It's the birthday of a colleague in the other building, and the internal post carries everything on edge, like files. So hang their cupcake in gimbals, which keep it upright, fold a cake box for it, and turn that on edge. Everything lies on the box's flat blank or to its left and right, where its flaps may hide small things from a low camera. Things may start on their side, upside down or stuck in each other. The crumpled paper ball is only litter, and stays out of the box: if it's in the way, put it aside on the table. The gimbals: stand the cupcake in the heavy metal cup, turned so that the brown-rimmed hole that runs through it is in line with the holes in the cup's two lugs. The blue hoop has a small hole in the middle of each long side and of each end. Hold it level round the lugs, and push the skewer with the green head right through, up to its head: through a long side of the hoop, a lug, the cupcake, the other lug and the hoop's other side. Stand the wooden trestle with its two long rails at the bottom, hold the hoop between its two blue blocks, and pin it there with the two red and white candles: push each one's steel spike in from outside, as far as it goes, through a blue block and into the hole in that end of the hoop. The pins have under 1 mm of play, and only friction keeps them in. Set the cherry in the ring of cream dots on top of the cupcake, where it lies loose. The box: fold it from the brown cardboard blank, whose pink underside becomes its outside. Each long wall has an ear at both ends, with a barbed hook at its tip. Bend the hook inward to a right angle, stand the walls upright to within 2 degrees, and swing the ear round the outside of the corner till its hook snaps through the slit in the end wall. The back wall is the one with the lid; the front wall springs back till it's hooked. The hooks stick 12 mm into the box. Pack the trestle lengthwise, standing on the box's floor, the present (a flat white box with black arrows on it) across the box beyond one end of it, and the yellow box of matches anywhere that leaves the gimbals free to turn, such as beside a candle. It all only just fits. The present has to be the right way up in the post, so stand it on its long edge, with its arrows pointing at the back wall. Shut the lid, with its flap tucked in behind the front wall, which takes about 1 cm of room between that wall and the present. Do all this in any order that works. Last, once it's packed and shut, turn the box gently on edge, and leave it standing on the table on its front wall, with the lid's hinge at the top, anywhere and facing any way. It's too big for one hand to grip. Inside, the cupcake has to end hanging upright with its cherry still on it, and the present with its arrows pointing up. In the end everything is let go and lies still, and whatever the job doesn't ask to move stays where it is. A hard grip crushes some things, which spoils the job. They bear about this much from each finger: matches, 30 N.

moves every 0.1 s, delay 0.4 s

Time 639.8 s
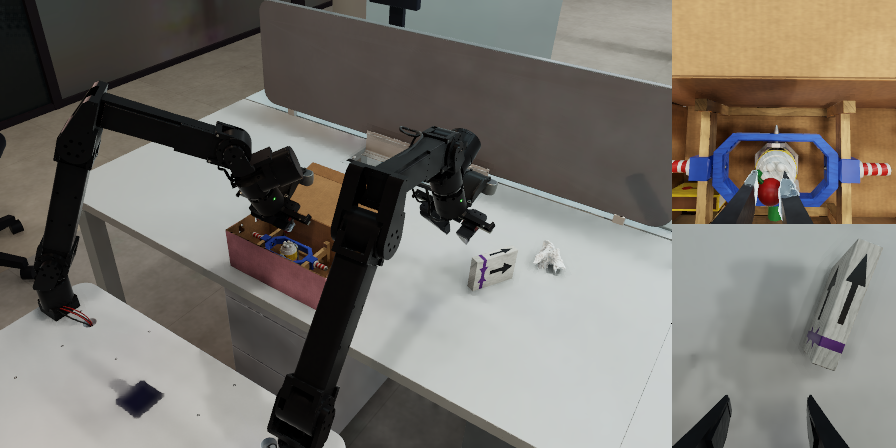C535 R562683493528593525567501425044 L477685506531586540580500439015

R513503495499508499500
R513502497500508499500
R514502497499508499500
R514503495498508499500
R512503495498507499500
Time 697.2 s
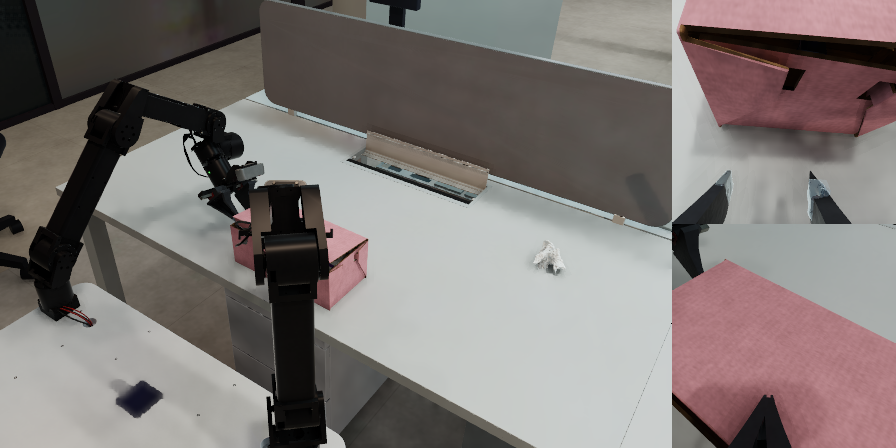C535 R478682498503554584600502495000 L452701536550565443440478423044

R500516494494500499500
R500513494495500500500
R500510495496500500500
R500508496497500500500
R500505497
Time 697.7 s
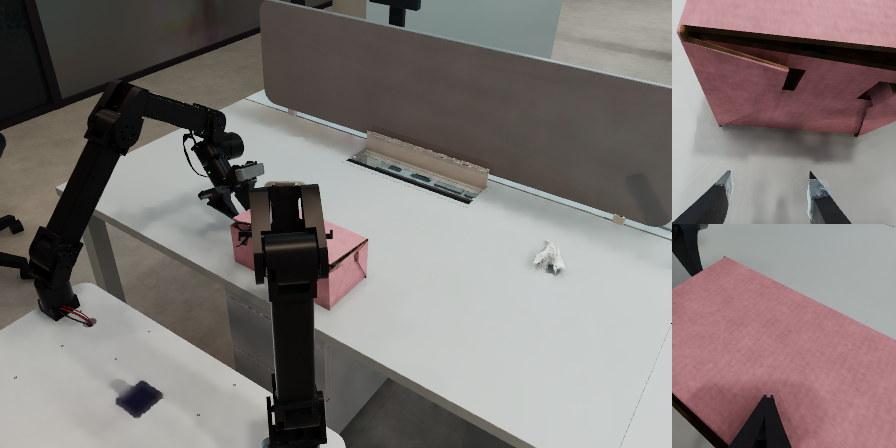C535 R478683498503554584600501495000 L452701536550565443440478423044

R500504497
R500502499
R500502499
R500502499
hold
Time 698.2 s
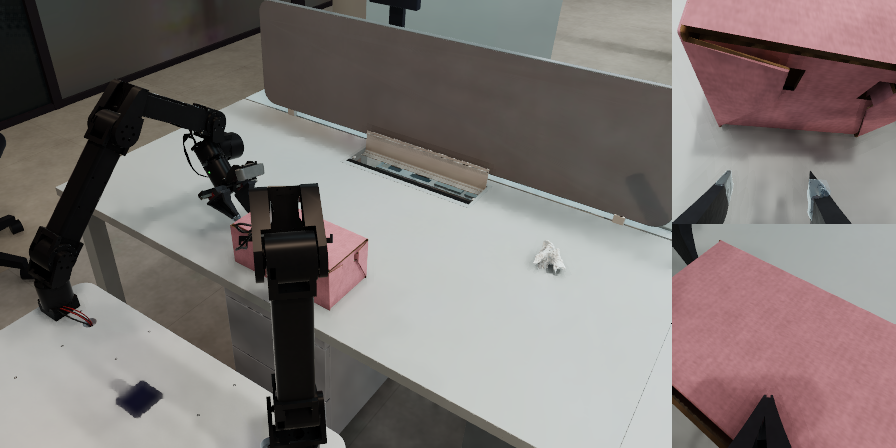C535 R478685497503557582600501495000 L452701536550565443440478423044

R504484498499497500524
R509466496498494501524
R520469495498487501537
R528472500503482502523
R529478502504478503511
R527478502505476503500
R527477503506475502500
